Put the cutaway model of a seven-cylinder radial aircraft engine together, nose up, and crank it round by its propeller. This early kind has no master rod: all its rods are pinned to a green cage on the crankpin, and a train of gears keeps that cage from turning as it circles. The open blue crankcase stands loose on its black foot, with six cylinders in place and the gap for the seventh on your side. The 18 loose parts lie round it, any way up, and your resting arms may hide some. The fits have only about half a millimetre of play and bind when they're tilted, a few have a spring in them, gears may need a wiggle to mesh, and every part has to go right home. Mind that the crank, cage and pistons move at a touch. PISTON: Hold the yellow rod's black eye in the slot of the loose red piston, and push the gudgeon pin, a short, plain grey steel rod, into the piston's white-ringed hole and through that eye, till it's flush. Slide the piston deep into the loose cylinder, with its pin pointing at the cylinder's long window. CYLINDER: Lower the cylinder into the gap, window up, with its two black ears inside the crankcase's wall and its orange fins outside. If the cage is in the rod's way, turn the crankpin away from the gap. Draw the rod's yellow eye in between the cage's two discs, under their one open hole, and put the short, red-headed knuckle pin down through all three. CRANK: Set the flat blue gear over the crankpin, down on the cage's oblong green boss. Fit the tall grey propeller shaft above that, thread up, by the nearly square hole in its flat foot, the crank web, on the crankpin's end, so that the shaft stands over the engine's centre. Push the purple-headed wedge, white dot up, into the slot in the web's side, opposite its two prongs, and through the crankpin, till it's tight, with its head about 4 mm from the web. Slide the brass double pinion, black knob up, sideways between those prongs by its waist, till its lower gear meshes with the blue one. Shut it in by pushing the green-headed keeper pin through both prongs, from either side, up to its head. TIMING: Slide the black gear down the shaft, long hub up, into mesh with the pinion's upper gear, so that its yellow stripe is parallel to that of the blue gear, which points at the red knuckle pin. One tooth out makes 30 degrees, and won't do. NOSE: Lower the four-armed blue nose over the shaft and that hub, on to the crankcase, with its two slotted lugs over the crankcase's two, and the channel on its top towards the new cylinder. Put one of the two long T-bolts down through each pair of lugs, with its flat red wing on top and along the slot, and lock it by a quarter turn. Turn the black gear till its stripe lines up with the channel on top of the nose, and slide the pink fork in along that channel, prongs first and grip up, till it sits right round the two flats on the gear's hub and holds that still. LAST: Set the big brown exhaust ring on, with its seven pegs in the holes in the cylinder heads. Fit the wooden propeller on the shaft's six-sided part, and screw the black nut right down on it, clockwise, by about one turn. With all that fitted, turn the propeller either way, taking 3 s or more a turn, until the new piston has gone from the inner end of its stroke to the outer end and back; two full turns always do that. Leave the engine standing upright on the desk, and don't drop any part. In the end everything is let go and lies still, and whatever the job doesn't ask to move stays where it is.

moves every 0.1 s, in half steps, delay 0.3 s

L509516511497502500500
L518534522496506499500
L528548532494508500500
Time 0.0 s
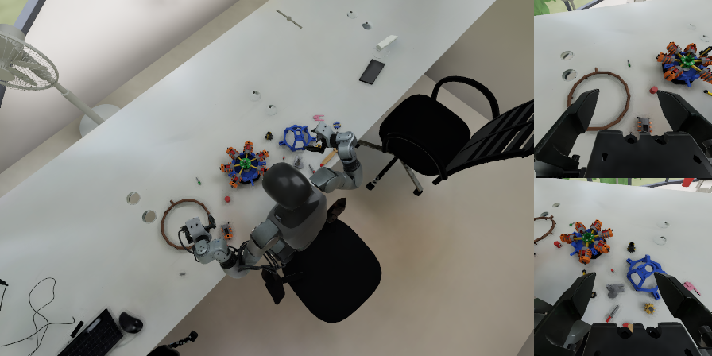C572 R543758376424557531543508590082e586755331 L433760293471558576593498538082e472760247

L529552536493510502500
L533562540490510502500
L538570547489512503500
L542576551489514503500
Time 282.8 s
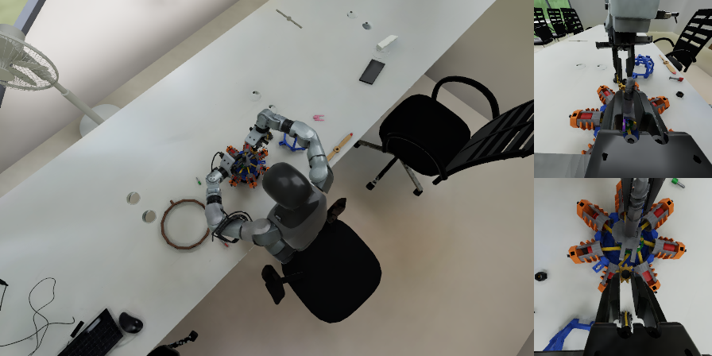C572 R485781375471587460418500558012e537733367 L475772363568525569571500430013e453744288

R494500494
R493498493e492486500
R491498495e492484500
R490498490
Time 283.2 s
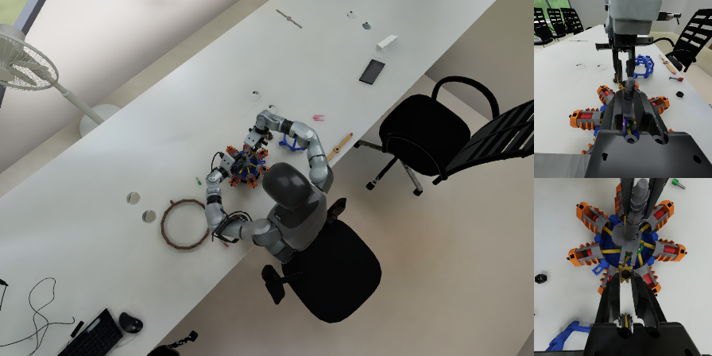C572 R484781373471587459418500558012e537733367 L475772363568525569571500430013e453744288

R493500490
R493500493
R493500493
R493500493
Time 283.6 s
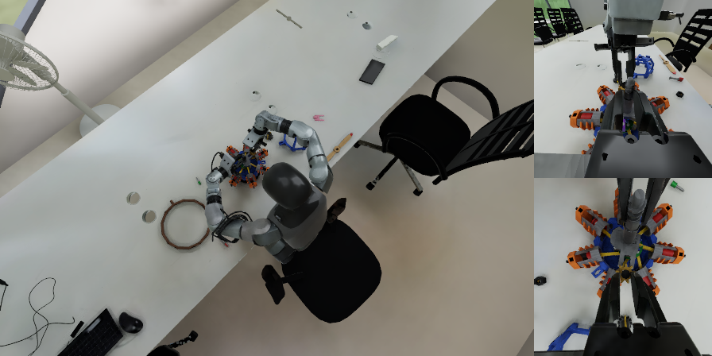C572 R482781373471587460418499558012e536732368 L475772363568525569571500430013e453744288

R493500493
R493500493
R493500493
R493500493
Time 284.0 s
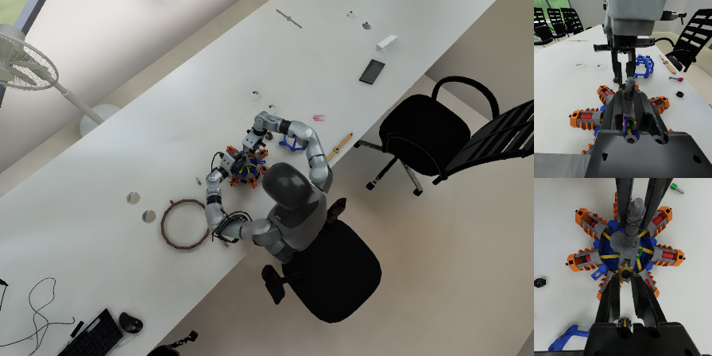C572 R482781372471587460419500558013e535732367 L475772363568525569571500430013e453744288

R493500490
R491500489
R488500489e490490499
R491500492e490488499
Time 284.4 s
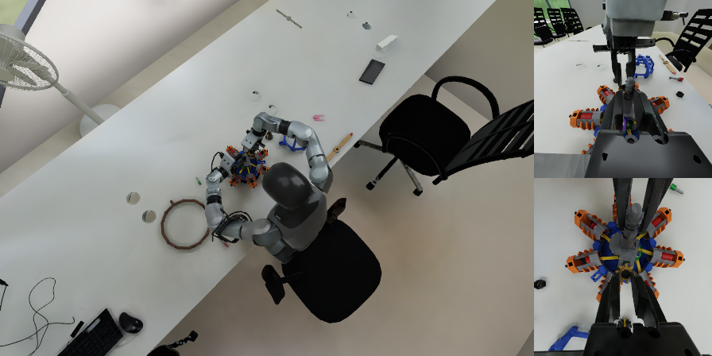C572 R481781371471587460419500558013e535731367 L475772363568525569571500430013e453744288

R493500493
R494500494
R494500494
R493500493
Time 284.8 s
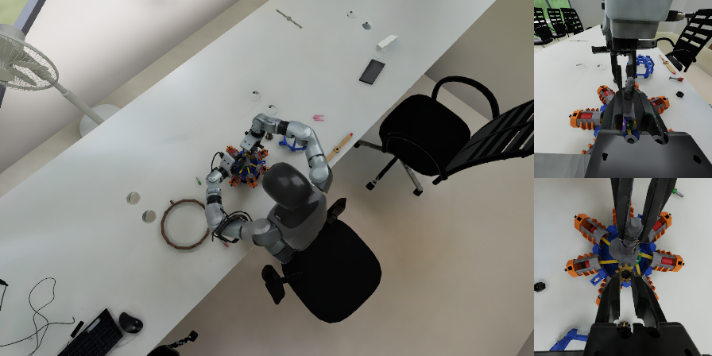C572 R480781369471587460418500558013e534730367 L475772363568525569571500430013e453744288

R491500492
R491500492
R494500494
R496500496
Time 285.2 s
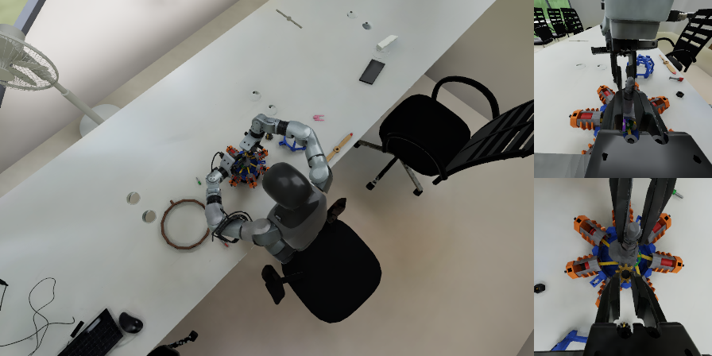C572 R479781369471587460418500558013e534730367 L475772363568525569571500430013e453744288

R496500496
R496500496
R497500497
R500500500
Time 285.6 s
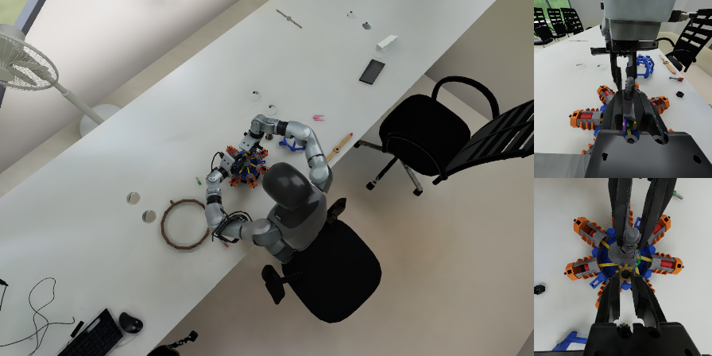C572 R479781369471587460419500558013e533730367 L475772363568525569571500430013e453744288

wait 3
R501498501500500500514 L500500500500500500514
R503498503500500500505 L500500500500500500506
R504498504500500500507 L501498501500500500510
R504498504 L500488506
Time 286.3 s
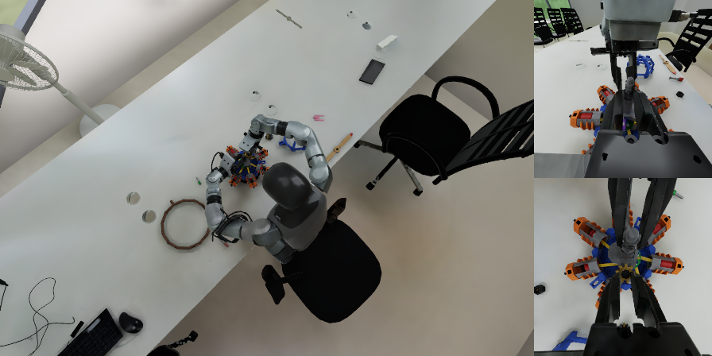C572 R478781368471587460418500558014e533730367 L475772363568525569571499430014e453744288

R504498504 L500488506
R503498506 L499490504
R503498506 L502492504
R503500506 L501494501
